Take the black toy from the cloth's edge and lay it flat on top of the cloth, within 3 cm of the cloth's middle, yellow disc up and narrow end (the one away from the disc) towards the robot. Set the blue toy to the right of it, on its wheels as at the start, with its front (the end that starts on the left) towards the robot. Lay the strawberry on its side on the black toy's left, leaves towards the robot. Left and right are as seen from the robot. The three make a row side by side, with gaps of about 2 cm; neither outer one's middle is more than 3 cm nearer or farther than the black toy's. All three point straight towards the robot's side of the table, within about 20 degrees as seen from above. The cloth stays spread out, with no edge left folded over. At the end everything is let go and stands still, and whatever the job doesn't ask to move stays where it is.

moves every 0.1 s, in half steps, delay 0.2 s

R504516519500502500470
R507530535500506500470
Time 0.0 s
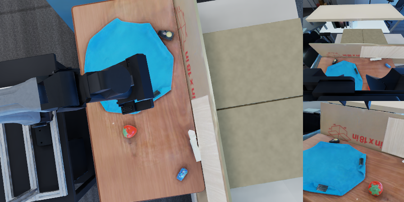C586 R495708274573567516520501402074

R506554554499510503484
R501582557500516512506
R501596553497522515500
R504600551497526515500
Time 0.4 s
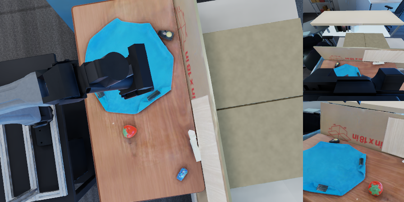C586 R497708283577561518521501402045

R504600551496528514500
R504598546496530514500
R503598545495530512500
R504598546494530510500
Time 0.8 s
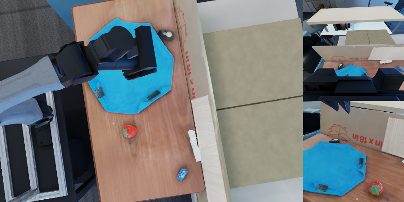C586 R499718294576563512514502401044

R501596546494530510500
R501596546494530510500
R504590546495530507500
R507580549498528504500
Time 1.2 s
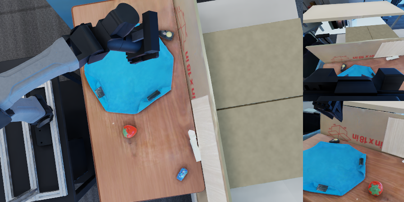C586 R500729305575566503504500400044

R511566551500526500500
R515550549503524498500
R515540542502520496500
R511536535501518497500
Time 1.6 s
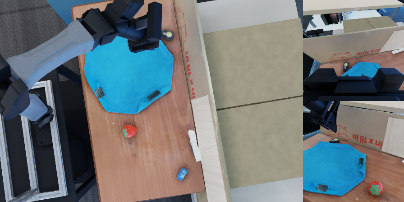C586 R501741313573568495495498400044

R509532527501514497500
R506528522500512500500
R504528519500510500500
R503526517500508500500
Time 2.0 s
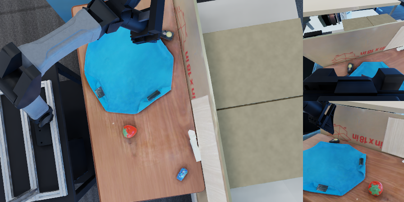C586 R503744318574567491489499401044

R499528514498508501500
R502528515497506502500
R502528515498506501500
R500528512498506504500
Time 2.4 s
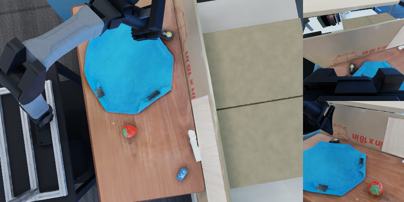C586 R504745321574566490487500401044

R498526508498506504500
R499522505
R497520502
R496520500
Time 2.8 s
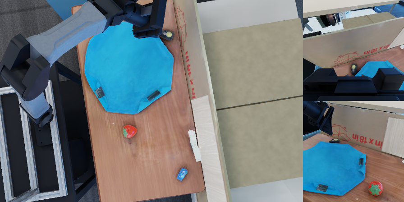C586 R504747323574567490486500401044

R496520500
R496520500
R496518500
R496510500
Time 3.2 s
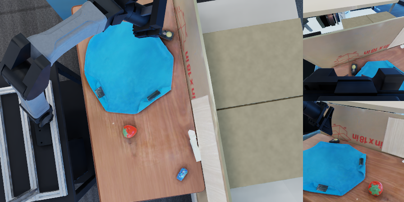C586 R504748323573567488485499401044

hold
hold
hold
hold
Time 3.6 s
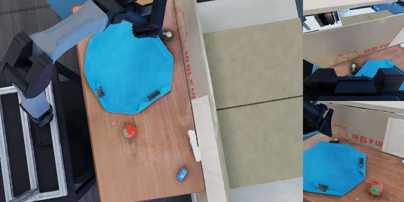C586 R504749323573567487484499401044

R519518496500496500500
R533532497500492500500
R531538494497490502500
R526548481492492507500
R523546480493492508500
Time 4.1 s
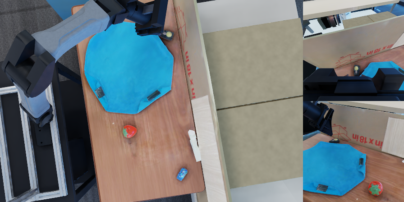C586 R508750325576565490486501401044

R520544482495492507500
R514542485495492507500
R512536484495492507500
R507534484496494509500
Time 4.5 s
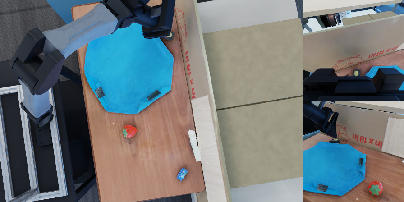C586 R512754324576565490487501401044

R507534484498494508500
R511532487499496505500
R511530487499496505500
R505530485497496506500
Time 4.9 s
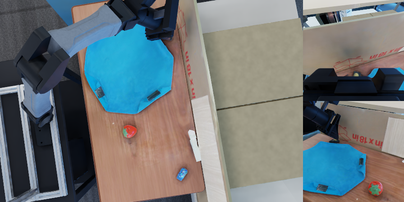C586 R514756324576565491488500401044

R502524487497496506500
R500518488499496505500
R501514490499496505500
R501516490499496505500
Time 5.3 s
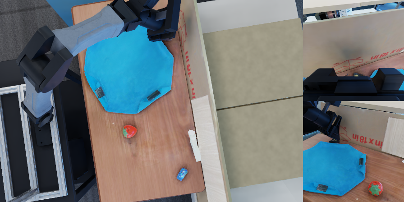C586 R515758323575565491488499401044

R501514490499496505500
R501514490
R498512492
R495510496
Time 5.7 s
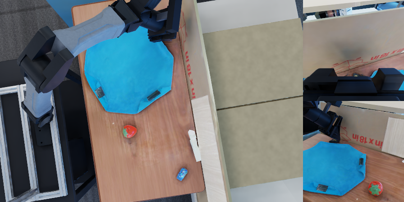C586 R515759323574566491489499401044

R494510497
R494508497
R495506496
R498504497
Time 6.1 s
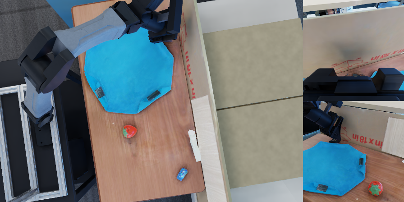C586 R515760322574567492490499400044

hold
hold
hold
R500498500500500500460
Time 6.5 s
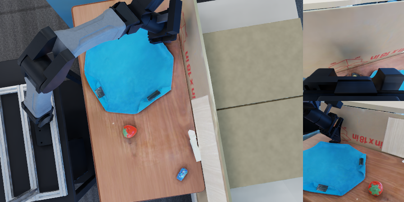C586 R515760322573567492490498400044

R500498500500500500460
R500498500500500500472
R500498500500500500476
R500498500500500500476
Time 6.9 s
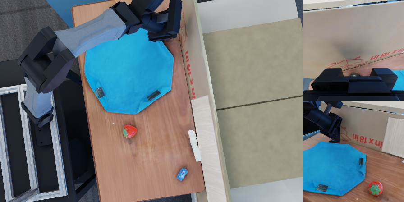C586 R515760322573567492490498400025

R500498500500500500476
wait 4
R496498509
R492498518
R487498530
R485498539
R483496551
R483496558
R482496561505502497490
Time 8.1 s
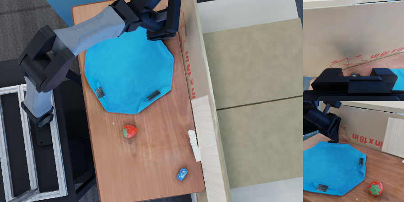C586 R513760324573568490490496401025

R483496558507502496490
R485486555508502493490
R489476548508502491490
R483438535511498487490
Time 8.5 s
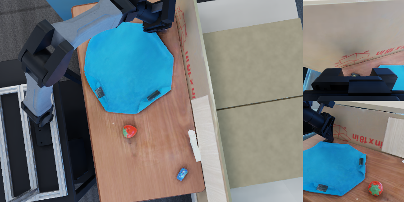C586 R510760330573568491491496401025

R481398523513494483490
R474400487510490485490
R464410458507486489490
R457438442503482494490
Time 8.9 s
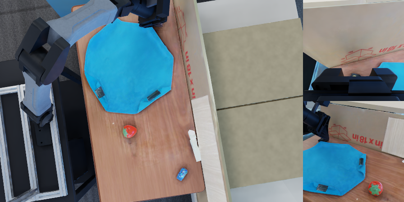C586 R506755332575566494493499400025

R453468435498480501490
R456480428498480504490
R459478429499478505490
R458472432501476502490
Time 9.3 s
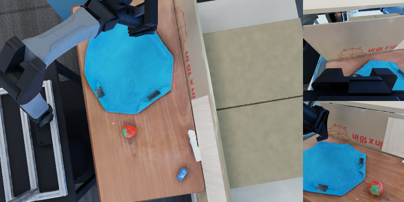C586 R498751321575567500501498400025

R459472436503476498490
R457476437505476497490
R459494441503478498490
R463508448502480496490
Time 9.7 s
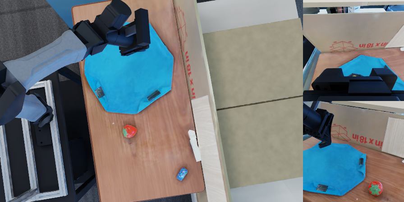C586 R491749308573568506511498401025

R469516458502482496490
R475510473502484499490
R486510487502488496490
R495508499504492495490
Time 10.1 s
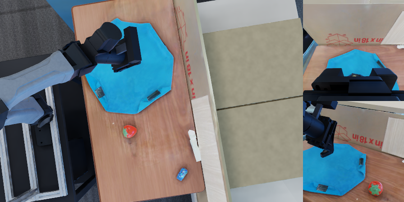C586 R485754299571569511518498402025

R494512497502496496490
R495510496
R498508497
R501506497
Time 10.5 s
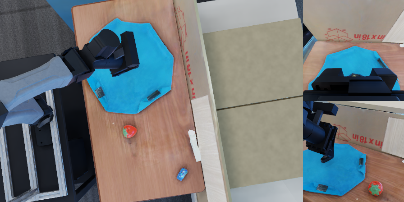C586 R484757298571569514521498402025

R501508497
R499512498
R499516498
R497512499
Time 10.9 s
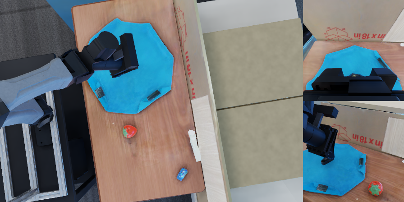C586 R484758298573567514521499402025

R499506498
hold
hold
R500500500502498499523
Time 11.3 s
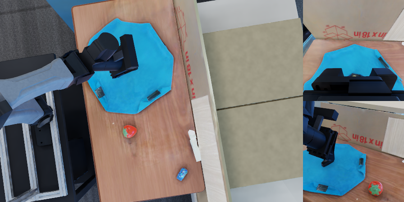C586 R484760298572568514521498402025

R500500500502498499523
R500500500502498499522
hold
R501496502
R500496500
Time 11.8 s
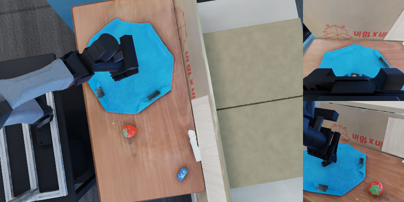C586 R484760297572568515522499402048

R500496500
R495470499505502493500
R490444499508504486500
R491418484508518493500
R496410470506534503500
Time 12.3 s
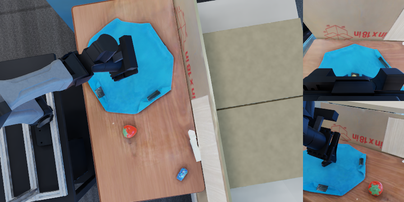C586 R483757297573566516522500402048

R520418458508546509500
R548416456512552505500
R556436445511554507500
R551462445508552514500
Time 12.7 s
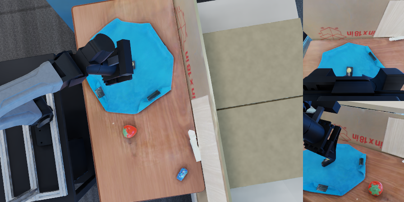C586 R481749289568573503505500400048

R546478448507550517500
R545480451509550516500
R546478452511550515500
R547478454511550512500
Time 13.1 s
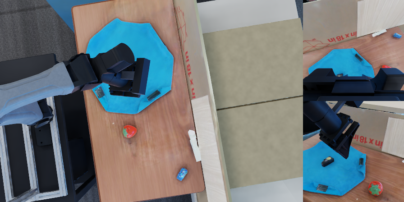C586 R486747278556582487479498402048

R548480459515550510500
R546482460517550509500
R544484461518552508500
R544486461518552508500
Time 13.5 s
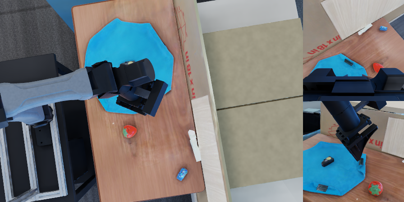C586 R490746268541588476454497411048

R544486461519552505500
R546486460519552505500
R546486460521552504500
R546488460520552502500
